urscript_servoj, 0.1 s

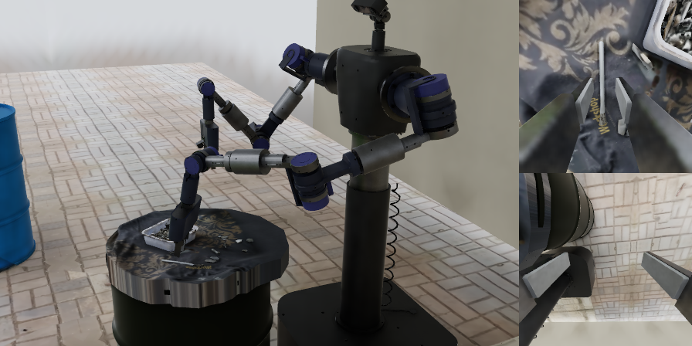R joints 118 -68 -66 -105 13 139 -4, 415 -480 124, -1 0 -100, -3 -100 0, 90. L joints 18 83 -9 -43 -75 66 -16, 672 94 48, 14 -20 -97, -57 -82 9, 27. Camera 974 1681 889, -32 -88 -34, -94 34 0
servoj([2.0540, -1.1932, -1.1582, -1.8289, 0.2269, 2.4306, -0.0653]) # right
rq_move(1) # right
servoj([0.3068, 1.4442, -0.1648, -0.7589, -1.3145, 1.1593, -0.2802]) # left
rq_move(179) # left

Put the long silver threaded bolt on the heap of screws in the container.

rq_move(177) # left
